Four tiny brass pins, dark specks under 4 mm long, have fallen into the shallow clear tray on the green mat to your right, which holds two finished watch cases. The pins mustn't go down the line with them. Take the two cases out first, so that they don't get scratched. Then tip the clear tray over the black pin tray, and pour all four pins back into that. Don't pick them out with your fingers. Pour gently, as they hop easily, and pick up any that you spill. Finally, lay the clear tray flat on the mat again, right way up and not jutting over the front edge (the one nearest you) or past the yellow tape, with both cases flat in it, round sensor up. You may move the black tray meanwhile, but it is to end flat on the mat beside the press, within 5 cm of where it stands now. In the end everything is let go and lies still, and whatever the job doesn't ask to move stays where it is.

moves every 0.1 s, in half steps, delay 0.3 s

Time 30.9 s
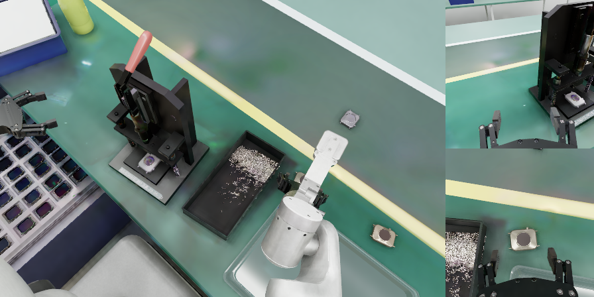C563 R547665312530577556588500453070e516613195 L412637341583525550552498414071e333594237

R494494505
R494496505
R494496505
R494496505
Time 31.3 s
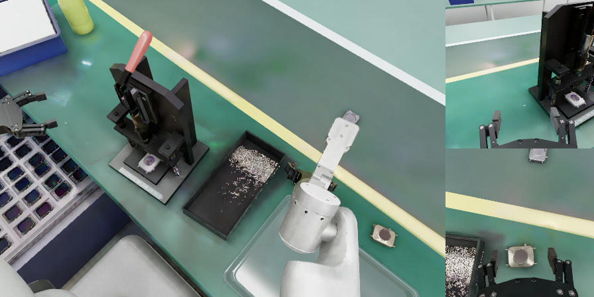C563 R550664316528577557590500456070e518611199 L412637341583525550552498414071e333594237

R495496504
R497496503
hold
hold
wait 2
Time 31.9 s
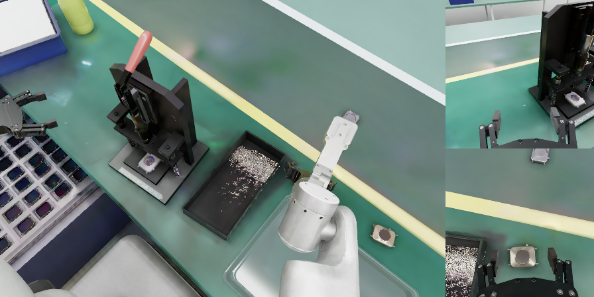C563 R550664317528577558590500456070e518611200 L412637341583525550552498414071e333594237

R500514500
R500526500
R502544499
R502556499
R499548496
R497530497
R500514500500502500460
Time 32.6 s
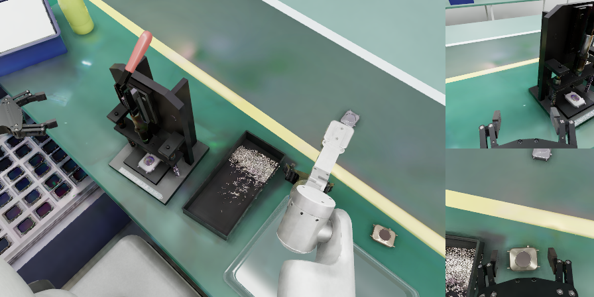C563 R550669317528576558590500457070e518612200 L412637341583525550552498414071e333594237

R502508499500502500460
R500504497500500500460
R502504496499500498460
R502504496499500498460
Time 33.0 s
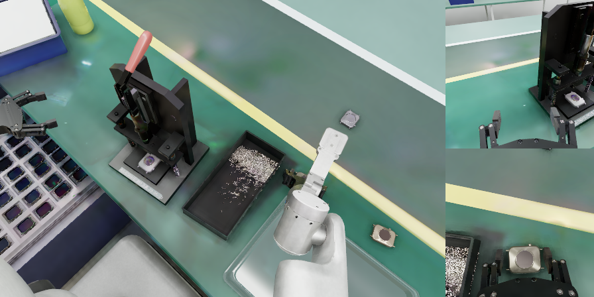C563 R550674317528577558590501456052e517613201 L412637341583525550552498414071e333594237

R502504496500502500460
R502504496
R500504497
R500504497
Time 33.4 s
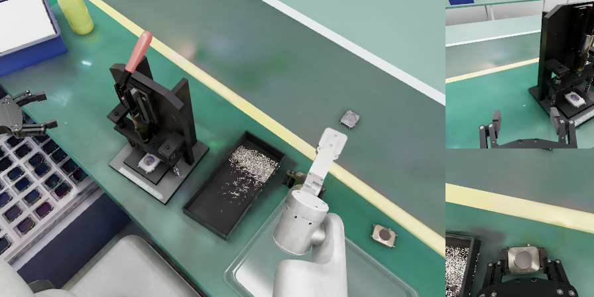C563 R550674317528577558590500456046e517613201 L412637341583525550552498414071e333594237

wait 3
R500486497
R500470497
R491446471
R481430445
R473458407
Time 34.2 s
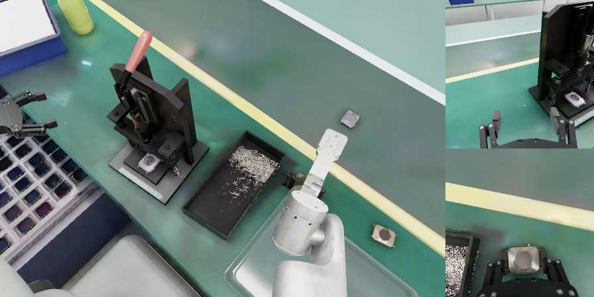C563 R549674316528577557590500456046e517613199 L412637341583525550552498414071e333594237

R465486385
R460504374
R460506374e475448379
R469532403e474464414
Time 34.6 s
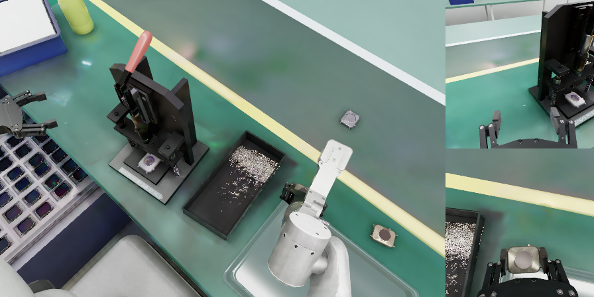C563 R545664303528576558590501455046e517610185 L412637341583525550552498414071e333594237

R475560434
R484550469
R494532490
R500510506502498499526
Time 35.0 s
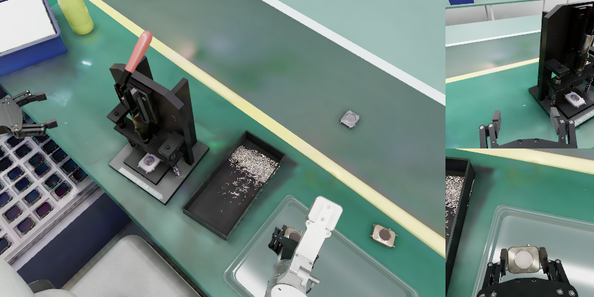C563 R539668281529576558589500455046e513602165 L412637341583525550552498414071e333594237

R497504505500498500526
R497500505501500502521
R494496508504498502506
R495496507
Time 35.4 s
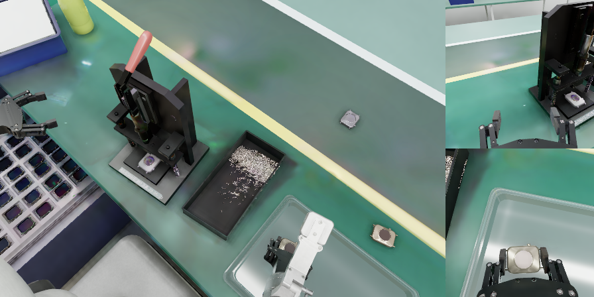C563 R538675278529577557590499456057e512602163 L412637341583525550552498414071e333594237

R498496504
R501496504
R501496504
R500496503
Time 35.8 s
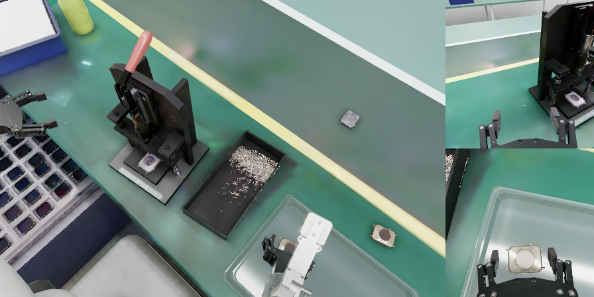C563 R537675278528577558590500456070e512602163 L412637341583525550552498414071e333594237

hold
hold
hold
hold
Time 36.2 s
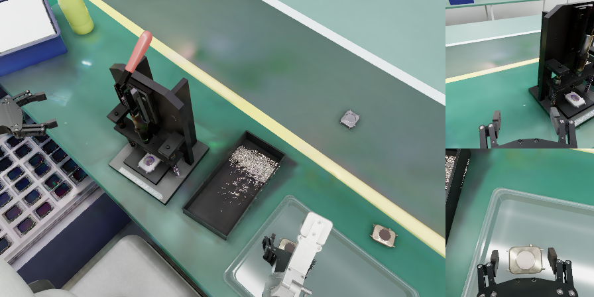C563 R537675279528576558590500456070e512602163 L412637341583525550552498414071e333594237

R500482500
R500466500
R538450504
R573442508
R614456516
R632482518
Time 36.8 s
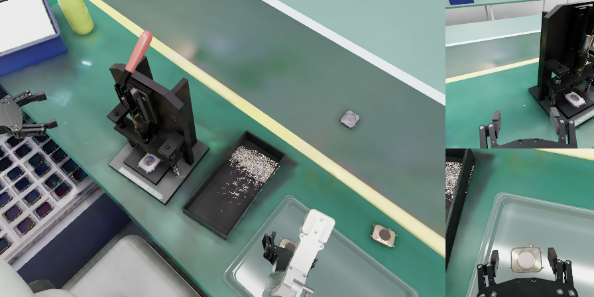C563 R538670279527577558590501457070e513600163 L412637341583525550552498414071e333594237

R640494519e526512549
R637492522e527514559
R629492524
R625490522
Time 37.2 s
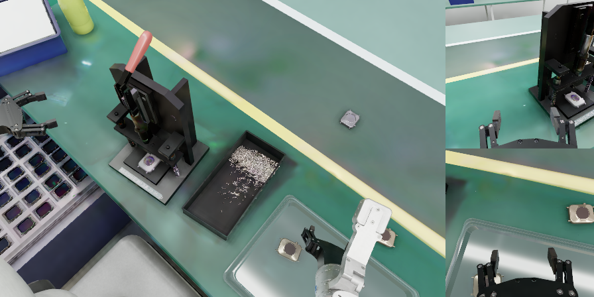C563 R563665282527577558590500457070e519598169 L412637341583525550552498414071e333594237

R589490518
R558488516
R525496510
R508496506
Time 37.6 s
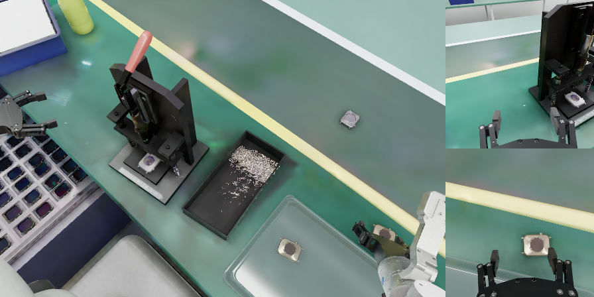C563 R584665284527577558590500457070e524599178 L412637341583525550552498414071e333594237

R498500504
R498500501
hold
R500514503
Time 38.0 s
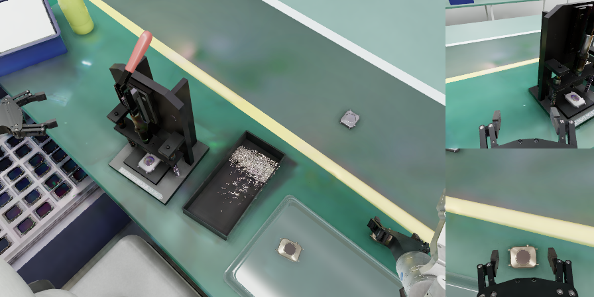C563 R589664286528576558590500456070e525598182 L412637341583525550552498414071e333594237

R501526502498502501500
R500544500
R501552502
R497544500
R497528500
R500514500500500500460
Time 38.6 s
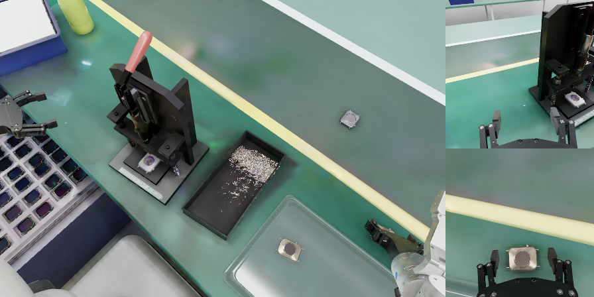C563 R590671286529577558590500456070e525600184 L412637341583525550552498414071e333594237

R499508498500500500460
R499502498500500500460
R499502498500500500460
R499502498500500500460
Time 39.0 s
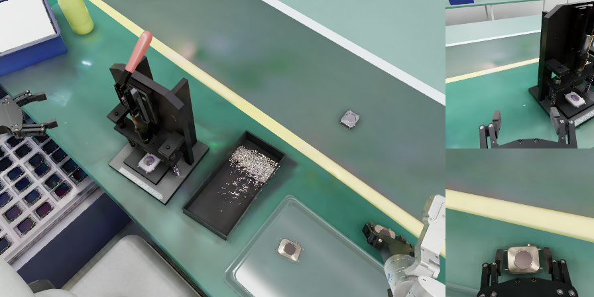C563 R590675286528577558590500456052e524602186 L412637341583525550552498414071e333594237

R499502498500502500460
hold
hold
hold
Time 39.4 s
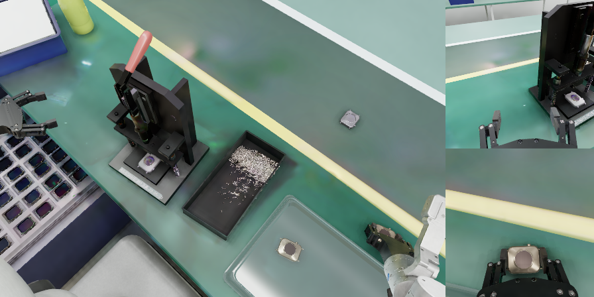C563 R590675286529576558589500455046e524602186 L412637341583525550552498414071e333594237

hold
R500484500
R499466498
R481446472
R459436443
R436468410
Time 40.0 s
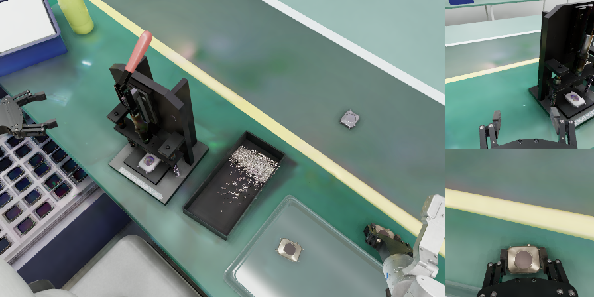C563 R589672286528577557589501455046e524600182 L412637341583525550552498414071e333594237

R421496393
R432540406
R449566428494498500490e471488454
R470558462e477516483
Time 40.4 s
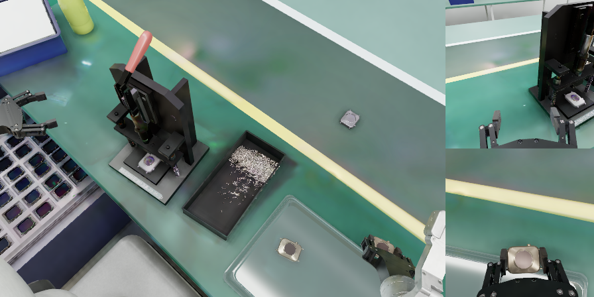C563 R577663272529575559589501454046e521594168 L412637341583525550552498414071e333594237

R485540489
R500516503500500500526
R501502504500500500526
R498502501500500500522
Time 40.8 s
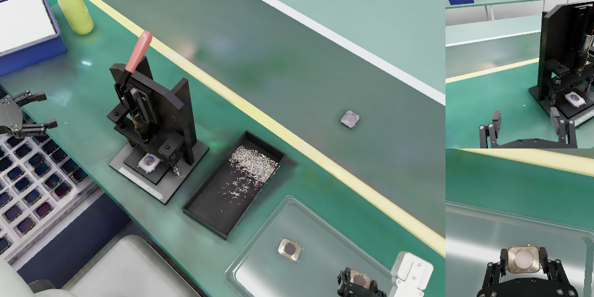C563 R570674262529577557589500455046e517591159 L412637341583525550552498414071e333594237

R503498503502500499506
R503498503
hold
hold
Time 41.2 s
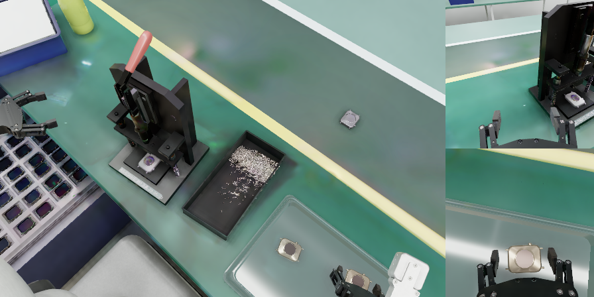C563 R570675263529577557589500455070e516592160 L412637341583525550552498414071e333594237

hold
R501480502
R501460502
R503422497
R502396496
R503414497
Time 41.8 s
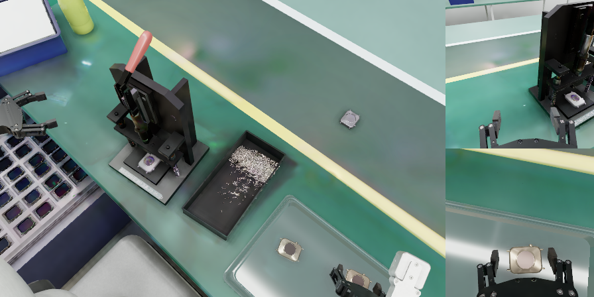C563 R570672263529577557589500455070e517590159 L412637341583525550552498414071e333594237

R502446496
R499478496
R500492497e497502497
Re496508498
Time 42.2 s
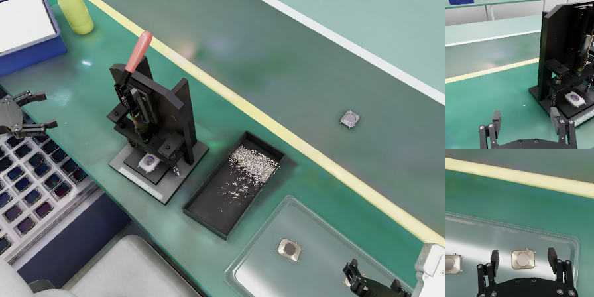C563 R571655263529576558589500455070e519580156 L412637341583525550552498414071e333594237

hold
hold
hold
hold
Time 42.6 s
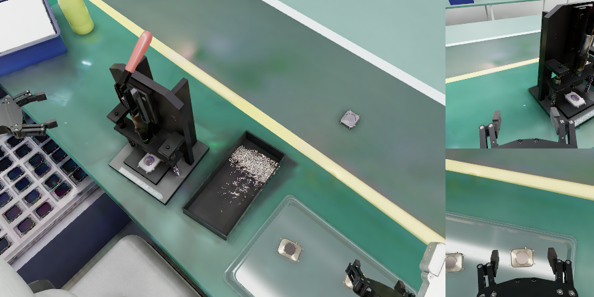C563 R571653263529577557589499455070e519578155 L412637341583525550552498414071e333594237

hold
hold
hold
hold
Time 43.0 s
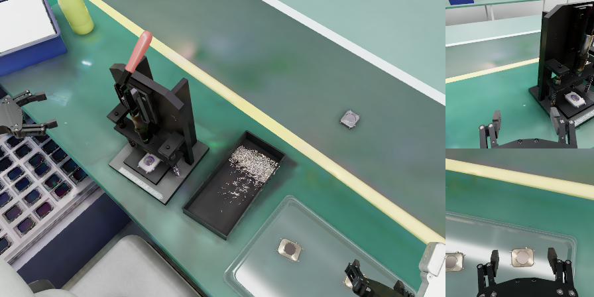C563 R571653263529577557589500455070e519578155 L412637341583525550552498414071e333594237

hold
hold
hold
hold
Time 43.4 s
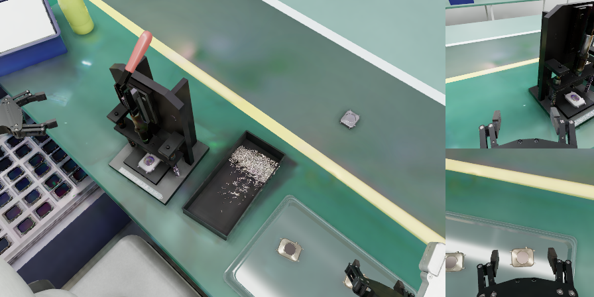C563 R571653263529577557589500455070e519578155 L412637341583525550552498414071e333594237

hold
hold
hold
hold
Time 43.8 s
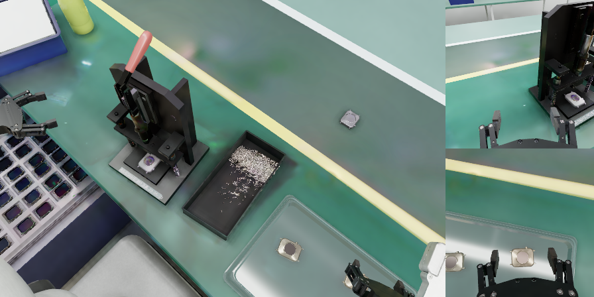C563 R571653263529577557589500455070e519578155 L412637341583525550552498414071e333594237

done
